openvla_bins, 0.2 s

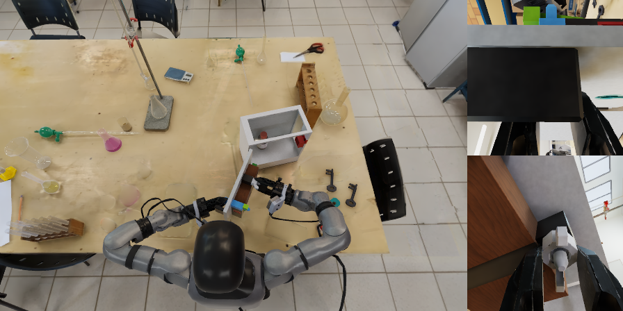R 81 96 858, -92 -35 19, 16 -76 -63, 26. L -30 155 833, 95 -29 13, 1 44 90, 22. Camera 1024, -1 -44 -90

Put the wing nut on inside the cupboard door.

128 128 128 128 128 128 46 128 128 128 128 128 128 31
